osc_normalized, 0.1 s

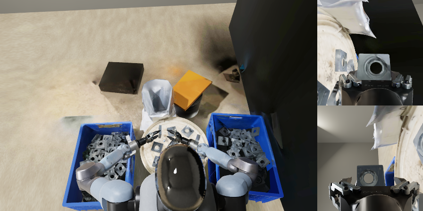R 512 0 136, 49 87 0, 0 0 -100, 103. L 513 54 139, 47 -88 -7, -5 -10 99, 81. Camera -100 46 1399, 57 0 -82, -3 -100 -3

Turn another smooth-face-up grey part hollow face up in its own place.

[0.011, 0.040, -0.006, 0.000, 0.000, 0.000, -1.00, -0.008, 0.001, 0.008, -0.039, 0.012, 0.009, 0.23]
